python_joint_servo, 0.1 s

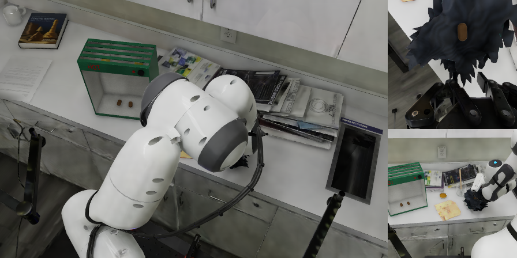R joints -25 33 10 -125 -48 166 143, 580 -118 134, 20 -13 -97, 88 -41 24, 43. Camera -135 -285 1227, 52 28 -80, 47 -88 0
arm.servo_j([-0.440, 0.569, 0.175, -2.175, -0.845, 2.904, 2.499])
arm.gripper.move(0.043)

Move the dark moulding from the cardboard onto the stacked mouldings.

arm.servo_j([-0.445, 0.560, 0.182, -2.180, -0.837, 2.893, 2.491])
arm.gripper.move(0.044)
